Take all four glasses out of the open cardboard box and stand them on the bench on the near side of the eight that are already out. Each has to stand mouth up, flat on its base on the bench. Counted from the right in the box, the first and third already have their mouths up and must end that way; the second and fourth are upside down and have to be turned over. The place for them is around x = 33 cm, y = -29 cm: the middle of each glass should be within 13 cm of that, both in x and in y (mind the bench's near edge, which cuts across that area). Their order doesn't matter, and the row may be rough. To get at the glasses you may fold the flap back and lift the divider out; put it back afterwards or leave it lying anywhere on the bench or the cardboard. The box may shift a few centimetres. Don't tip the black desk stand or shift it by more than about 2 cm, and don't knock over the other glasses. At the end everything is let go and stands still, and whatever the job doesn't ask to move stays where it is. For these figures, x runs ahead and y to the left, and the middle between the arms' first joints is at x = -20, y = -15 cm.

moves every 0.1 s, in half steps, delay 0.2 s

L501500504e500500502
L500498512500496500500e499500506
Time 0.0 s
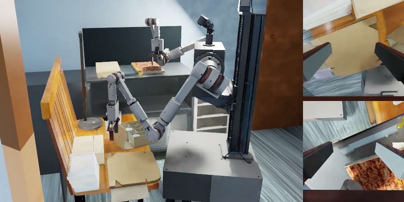C520 R513635793505600499402505517078e522631829 L452686602500600501515499599079e504673589

L498500527500494500500e497498510
L498502541500492500500e498498516
L501504552502490500500e499500520
L503504562502488500500e499498524
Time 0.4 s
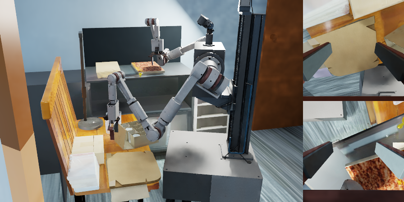C520 R513635793505600499402505517078e522631829 L452687606500600501512499599079e504673590

L506504572500486500500e498498529
L509504579500484500500e499496533
L513504587500482498500e497496537
L517504592500482498500e497494539
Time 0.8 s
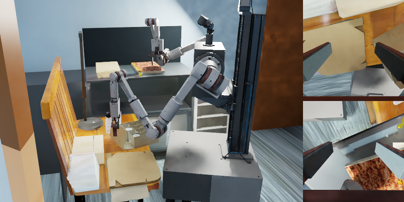C520 R513635793505600499402505517078e522631829 L453689623501600501499499600079e504673597

L524504596500482500500e500496540
L528502595500482500500e502494540
L532502594500482500500e500492540
L534500594500480502500e502492540
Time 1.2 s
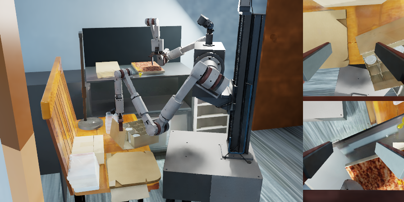C520 R513635793505600499402505517078e522631829 L458691641502600501486499599079e504672604

L537500592500480502500e502490540
L538498583500482500500e501490538
L539498577498482500500e501490538
L539498571498484502500e503490536
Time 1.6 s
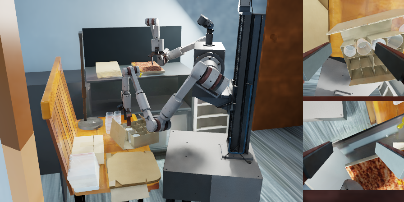C520 R513635793505600499402505517078e522631829 L467692663502600501468500595079e504671613

L537498563500486502500e504492530
L534496554500486502500e502492526
L529496544500488502500e501492524
L524496537500490502500e503494520
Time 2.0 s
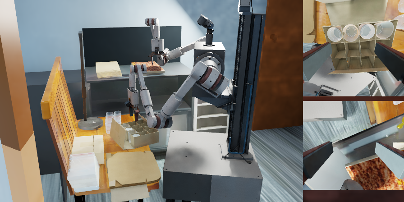C520 R513635793505600499402505517078e522631829 L475692676501600500458501591079e505669619

L518496526500494502500e502494514
L508496515e501496508
L501496504e498498502
L498496500
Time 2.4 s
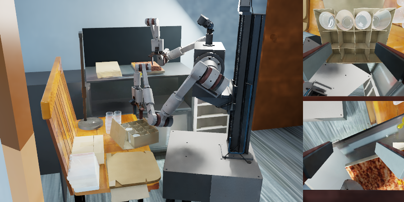C520 R513635793505600499402505517078e522631829 L480692683501600500453501588079e505668623

L498496500
L498496498
L496496499
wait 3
L507508505501498496487
L516518510505498491487
L518520510505500491477e495504479
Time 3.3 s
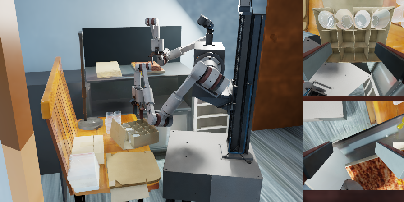C520 R513635793505600499402505517078e522631829 L480692683501600500452500588075e505668623

L517520508505500491486e486500474
L513522504503500492479
L515520508505500491487
L518518510505498491479
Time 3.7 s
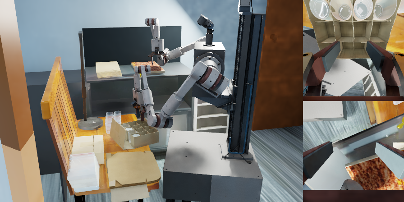C520 R513635793505600499402505517078e522631829 L484696686507600504452500588050e505669620

L520516509505498491486e491500479
L520512511505500491491e484496476
L517506508503500493500
L520504511503500493500
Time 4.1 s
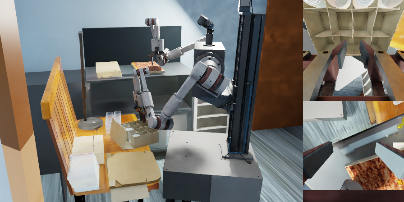C520 R513635793505600499402505517078e522631829 L488700688514599508451500587026e506670618

L524502513503500493500
L524500513503500493500e493498491
L522500513505500493500e488494486
L509500505
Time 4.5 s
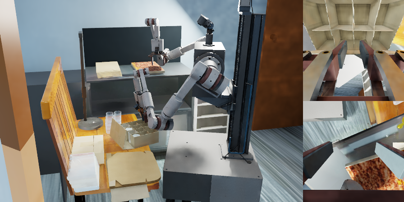C520 R513635793505600499402505517078e522631829 L494700692520597511451500587025e506671617

L511500505502500498500
L515500508501500496500
L515500508501500496500e491496493
L509500505e486492488
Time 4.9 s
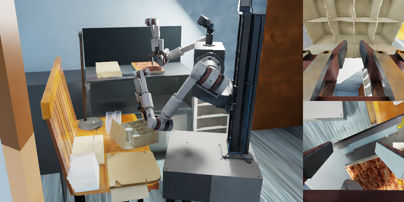C520 R513635793505600499402505517078e522631829 L495700692522597512451500587025e505671616

L505500503502500498500
L509498507
L511500506502500498500
L511500506
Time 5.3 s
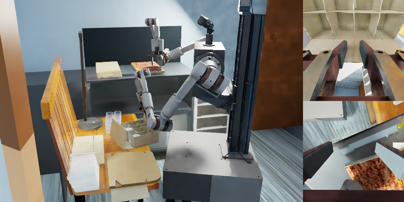C520 R513635793505600499402505517078e522631829 L498700694525596513451501587025e504670615

L507500503502500498500e491494491
L502492502e484490488
L498486498500500498500
L495480497
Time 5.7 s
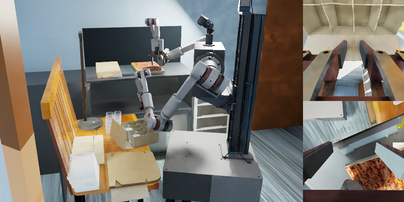C520 R513635793505600499402505517078e522631829 L500700694527595514451501587025e504670615

L491476495
L493486497
L498496500e491494493
Le493494493
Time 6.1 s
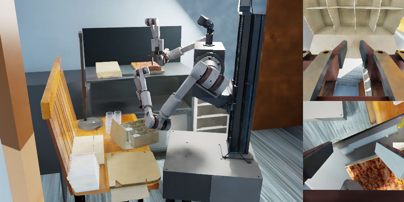C520 R513635793505600499402505517078e522631829 L499696694527595514451501587025e502668615

hold
hold
L486504498500500502500e507504503
L452512489499500510500e518514512
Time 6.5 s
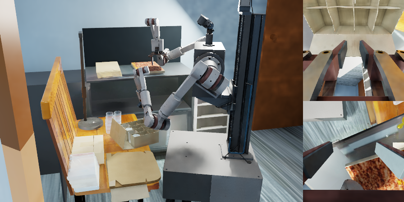C520 R513635793505600499402505517078e522631829 L499696694528595515451501587025e502668615

L423524471496500515500e533524519
L421530459492500513500e540526527
L437530453492498511500e538524525
L467520464493498505500e526516514
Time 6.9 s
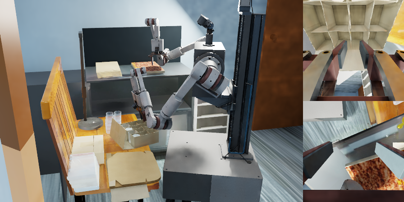C520 R513635793505600499402505517078e522631829 L486699690518598512452498588025e505670617

L492508487e509504507
hold
hold
hold
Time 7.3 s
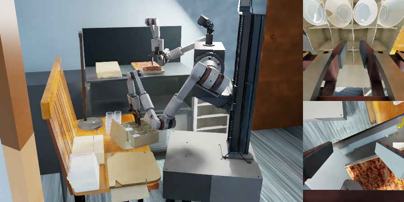C520 R513635793505600499402505517078e522631829 L480702684515598508451500587025e510673621

hold
L502510500
L504518499
L504522497e487502467
L504524497e480500460
L499522494
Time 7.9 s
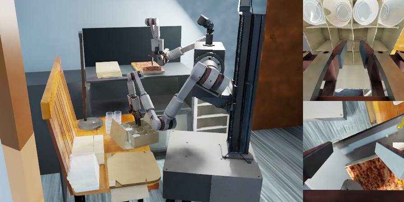C520 R513635793505600499402505517078e522631829 L481704684516598509451500587025e510674620

L500522498
L500522500
L500522500e486498472
L502522498e483496468
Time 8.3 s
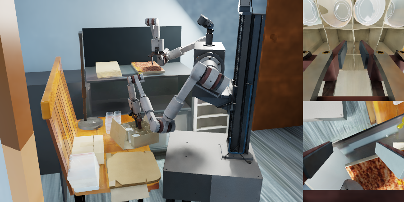C520 R513635793505600499402505517078e522631829 L481709684515598509451500587025e508674614

L501526496
L498514498500500500475
L502504500500500500475
L500500500500500500487
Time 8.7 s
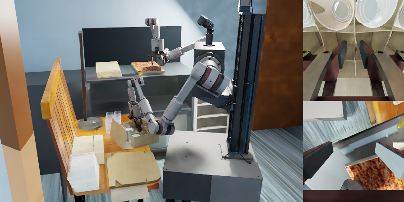C520 R513635793505600499402505517078e522631829 L481714683516598509451500587019e507675610

hold
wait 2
L500488500
L500476500
L500472500e479484495
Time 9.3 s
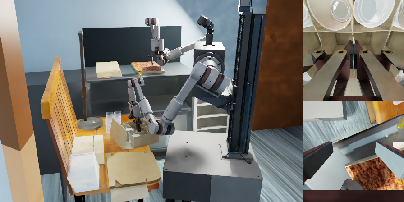C520 R513635793505600499402505517078e522631829 L481714683516598508452500587001e507674610

L500472502e477482491
L498472498
L498472500
L498472502
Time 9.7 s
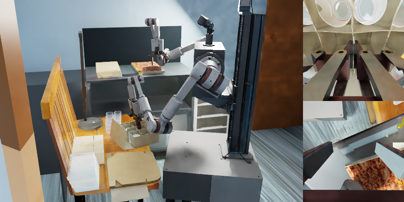C520 R513635793505600499402505517078e522631829 L481708683516598508452501588001e504671610

L500472502
L500472500e479480493
L498472500e477478491
L496472499
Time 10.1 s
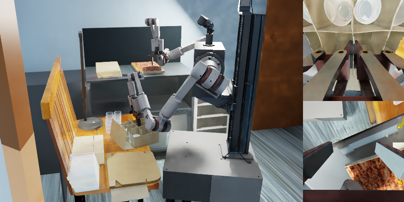C520 R513635793505600499402505517078e522631829 L482703683516598508452501587001e502669611

L500472500
L500472500
L498472502e481480497
L498472502e477476493
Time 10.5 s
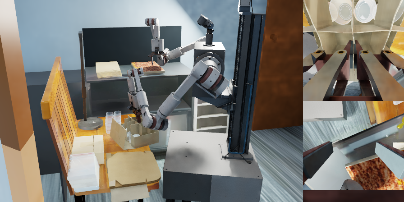C520 R513635793505600499402505517078e522631829 L481697683516598507452501587001e498665611

L498472500
L500472500
L498472500
L498472502
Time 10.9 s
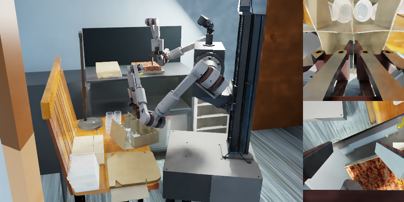C520 R513635793505600499402505517078e522631829 L481692683516598508451501587001e495662611

L500472500e479474493
L500472500e476472489
L496472499
L498472500
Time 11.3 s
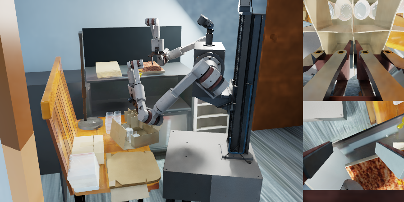C520 R513635793505600499402505517078e522631829 L481685683516598508451501587001e492658612

L500472500
L500472502e481474495
L498470502e478470491
L498472498
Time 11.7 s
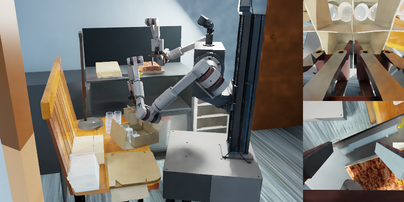C520 R513635793505600499402505517078e522631829 L481680683516598508452501587001e490654613

L500472500
L500484500
L498496500e493490493
Le493492491
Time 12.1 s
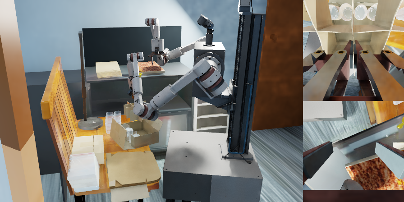C520 R513635793505600499402505517078e522631829 L481674683516598508451501587001e487649613

hold
hold
hold
L496498488e501506492
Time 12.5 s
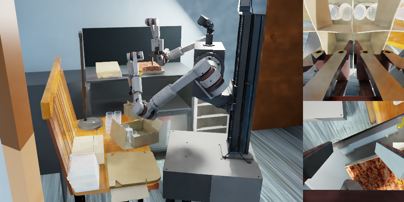C520 R513635793505600499402505517078e522631829 L481674683516598508452501588001e486649611

L481500452502502500500e506522473
L466502406506504497500e515542447
L460506362506502497500e524556428
L461512330e533562419
L472518308e540562411
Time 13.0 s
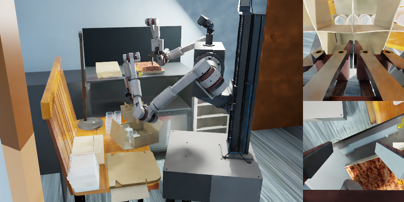C520 R513635793505600499402505517078e522631829 L475673664517598510454499589001e489655602

L486520306500496500500e544556413
L501518324496494503500e542544423
L513514363496496503500e534532443
L510508416498496500500e521518465
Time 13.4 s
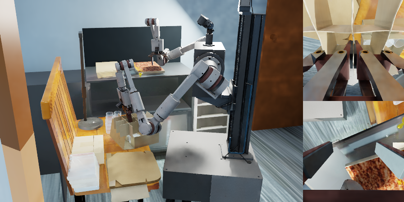C520 R513635793505600499402505517078e522631829 L471676629516598510453499588001e496665588

L504504469e508506487
L499500496
hold
hold
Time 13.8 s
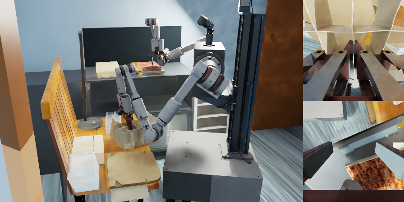C520 R513635793505600499402505517078e522631829 L472678613516598509451500587001e501670580

hold
L500512500
L500524500
L502526500
L502526498
L500528498
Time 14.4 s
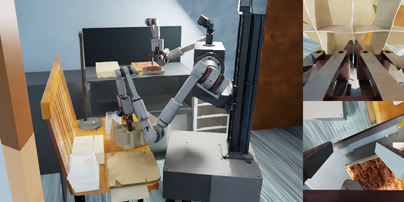C520 R513635793505600499402505517078e522631829 L472681614516598509451500587001e502671579

L500528498
L502526500
L502526500
L500526498
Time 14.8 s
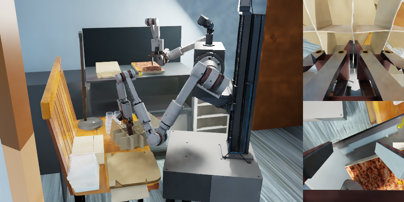C520 R513635793505600499402505517078e522631829 L472686614515598509451499587001e505674576

L502528498
L502528500
L502526500
L500526498
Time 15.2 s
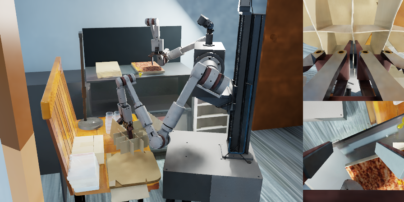C520 R513635793505600499402505517078e522631829 L472692614515598509451499587001e508676573

L500528498
L502528500
L502526500
L502526498
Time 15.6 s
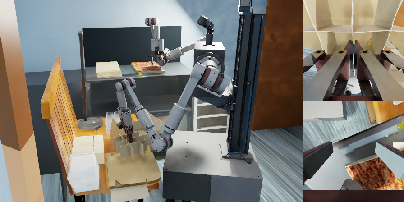C520 R513635793505600499402505517078e522631829 L472698614515598509451499587001e512678571

L502528498
L500528500
L500526500
L502526498
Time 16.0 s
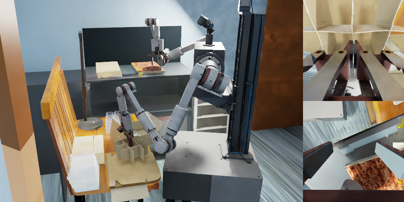C520 R513635793505600499402505517078e522631829 L472704614515598510451499587001e515680568

L502526498
L502520500
L500516500e509508507
L500508500500500500524e505506509
